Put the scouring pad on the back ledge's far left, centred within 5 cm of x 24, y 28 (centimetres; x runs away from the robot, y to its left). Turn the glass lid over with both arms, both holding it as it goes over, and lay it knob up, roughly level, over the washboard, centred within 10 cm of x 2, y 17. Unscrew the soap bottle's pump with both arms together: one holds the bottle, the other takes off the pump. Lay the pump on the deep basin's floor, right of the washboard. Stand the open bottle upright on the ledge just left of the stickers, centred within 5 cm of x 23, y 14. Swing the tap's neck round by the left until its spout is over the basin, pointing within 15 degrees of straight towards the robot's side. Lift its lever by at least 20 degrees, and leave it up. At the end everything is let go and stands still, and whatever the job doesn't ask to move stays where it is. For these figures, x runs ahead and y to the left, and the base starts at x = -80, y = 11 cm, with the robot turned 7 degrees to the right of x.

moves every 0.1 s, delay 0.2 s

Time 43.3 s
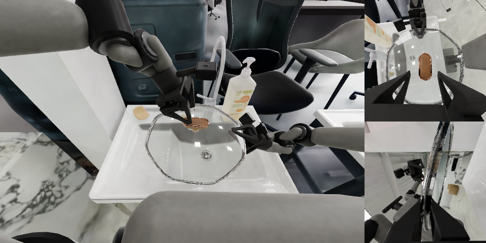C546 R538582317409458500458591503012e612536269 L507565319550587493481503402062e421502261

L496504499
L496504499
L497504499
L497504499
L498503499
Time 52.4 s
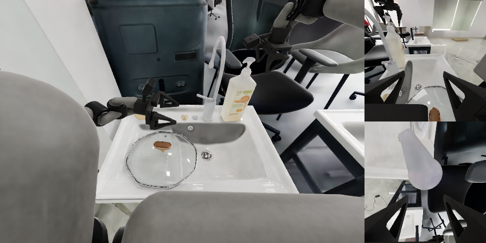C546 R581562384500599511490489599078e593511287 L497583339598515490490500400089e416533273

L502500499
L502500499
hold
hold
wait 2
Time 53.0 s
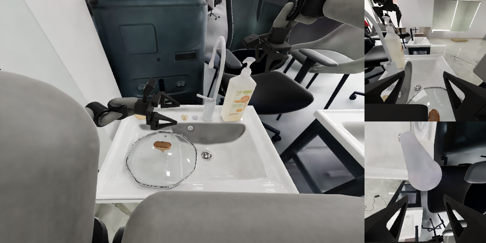C546 R581562384500599511490489599078e593511287 L498583338598515490490500401089e416533273

R495501498499496499500
R490501497497492499500
R481504494494486499500
R474506492492483499500
R471511493493484499484e485501510
R472518494493487498484e483502511
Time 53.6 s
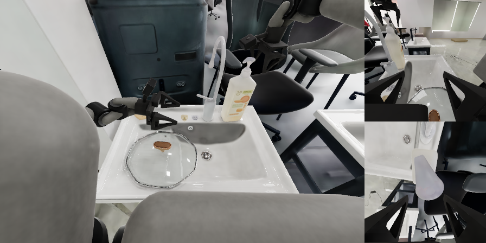C546 R574562383499600506472493596078e590512289 L498583338598515490490500401089e416533273

R482515496496493498491
R488508498498497499500
R498505498499499499460
R502503499499500499460
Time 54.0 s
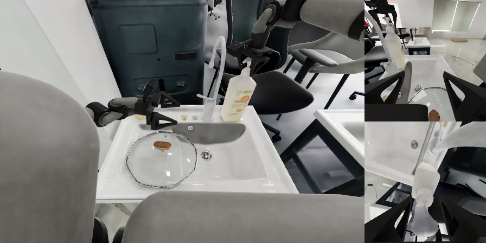C546 R565567382499600501461499592061e586513292 L498583338598515490490500401089e416533273

R503502499499501499460e497497499
R502502499500500499465e498497499
R503504498499500499465
R502502499499500500465
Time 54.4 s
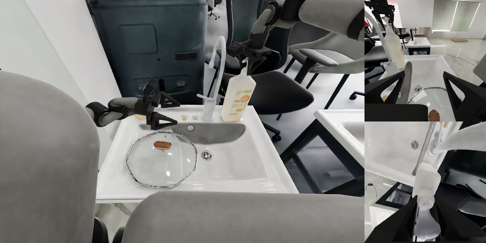C546 R565567382499600500461499592036e586512292 L498583338598515490490500401089e416533273

R502499498
R502497498
R500492491
R500489485
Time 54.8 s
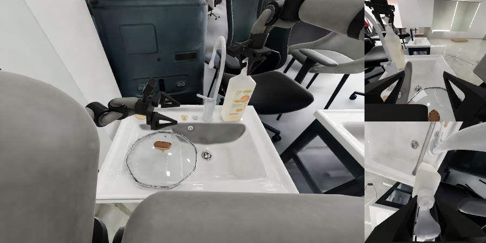C546 R565567382499600500461499592036e586511291 L498583338598515490490500401089e416533273

R499487474e510476478
R498483468e511471471
R499482475
R497482478503501500490
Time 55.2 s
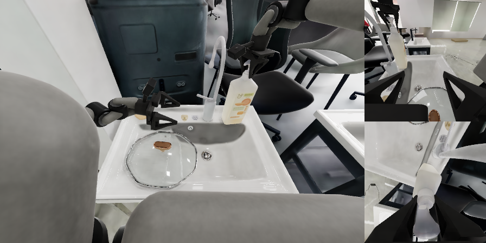C546 R564567371500600497460503592036e589507286 L498583338598515490490500401089e416533273

R494478476505502500490
R493474474505502501490
R485476476505503501490
R480480478505504501490
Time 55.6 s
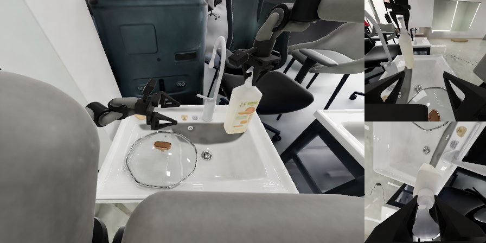C546 R562566359501600494460505592036e593501277 L498583338598515490490500401089e416533273

R483482485505503500490
R477483489504504501490
R471485491504505501490
R471486492504504501490e487486495
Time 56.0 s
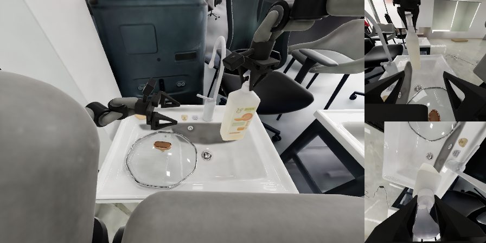C546 R554565350500600495465505594036e593496272 L498583338598515490490500401089e416533273

R468487491504504501490e486486496
R465487490504504500490
R468487492504503500490
R469488492504504500490
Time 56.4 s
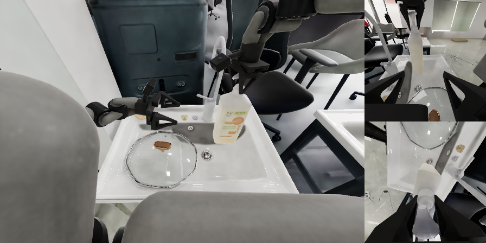C546 R543565344500600495471505596036e589493271 L498583338598515490490500401089e416533273

R470489492504505500490
R471488493504504500490
R480487498504502501490
R483487500504502501490
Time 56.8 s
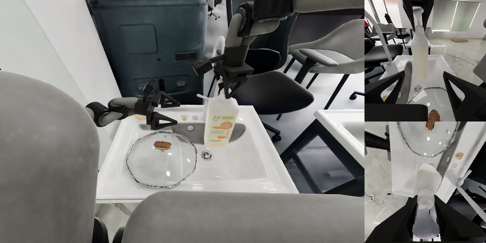C546 R532565339501600495477505597036e585491273 L498583338598515490490500401089e416533273

R485488501505503501490
R483488500505502501490
R484487500504501501490
R487488500503501500490
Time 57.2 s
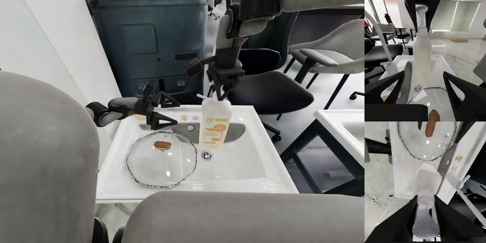C546 R527565337500600496480504598036e582490275 L498583338598515490490500401089e416533273

R490488502504501501490
R492488503504501501490
R492488504504501501490
R492488504504501501490
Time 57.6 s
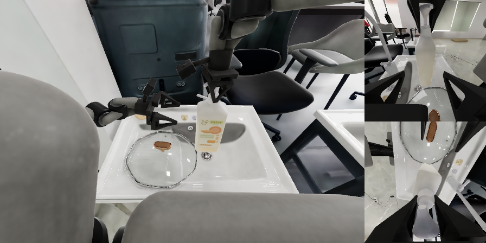C546 R524565335500600495481505598036e581490276 L498583338598515490490500401089e416533273

R492488503504501501490
R492488503504501501490
R493488504504501501490
R495488505504500501490
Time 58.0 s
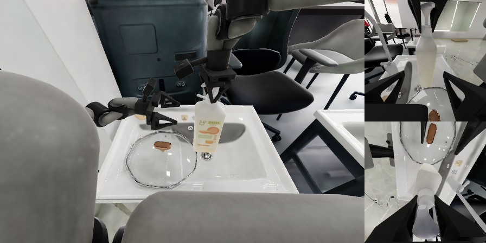C546 R522565334501600495482505598036e580490276 L498583338598515490490500401089e416533273

R496488506504500501490
R497489506504500500490
R497488506504500501490
R497488506504500501490
R498491505503501501490
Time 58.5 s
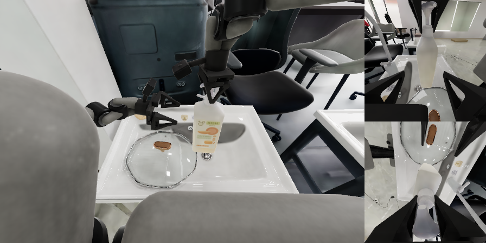C546 R521564334501600496482504598036e580489276 L498583338598515490490500401089e416533273

R500495503
R502498502
hold
hold
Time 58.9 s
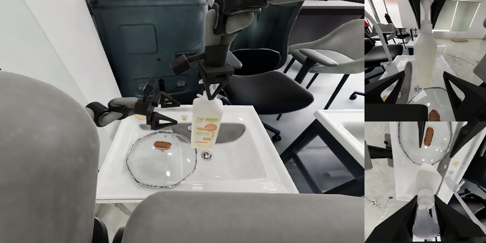C546 R521562335500600499482501598036e579489275 L498583338598515490490500401089e416533273

hold
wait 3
L508501499
L517502499
L530504496
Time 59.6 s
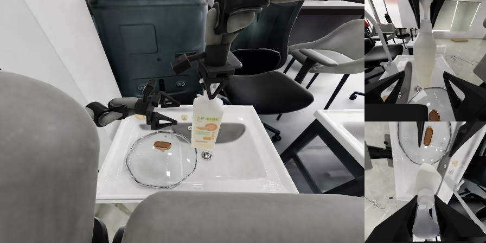C546 R521562336500600499482501598036e580489275 L498583339599514491491501400089e416534273

L537507494
L530507494
L528505496
L531506497
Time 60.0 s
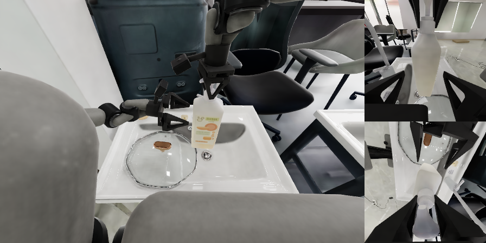C546 R521562336500600499482501598036e580489275 L510584338599512491491501400089e418537276

L532506494
L528504494
L516504497
L510504497
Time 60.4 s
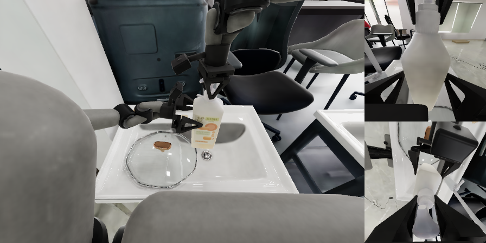C546 R521562336500600499482501598036e580489275 L521585337599512491491501400089e421539280

L504504497500501501460
L502503497500501501460
L501503498500501501460
L501503499500501501460
